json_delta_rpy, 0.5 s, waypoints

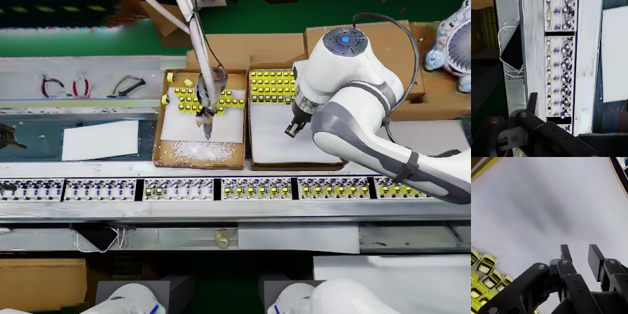R 488 -223 70, -2 1 -100, -80 60 2, 25. L 338 433 201, 0 0 -100, 100 0 0, 88. Camera 191 -54 762, 29 1 -96, 0 -100 -1

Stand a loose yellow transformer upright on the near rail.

{"right": {"position": {"x": 76.2, "y": -105.6, "z": -9.1}, "rotation": {"roll": -0.5, "pitch": -1.1, "yaw": 34.4}}, "left": {"position": {"x": 0.0, "y": -0.1, "z": 0.0}, "rotation": {"roll": 0.0, "pitch": 0.0, "yaw": -0.1}}}
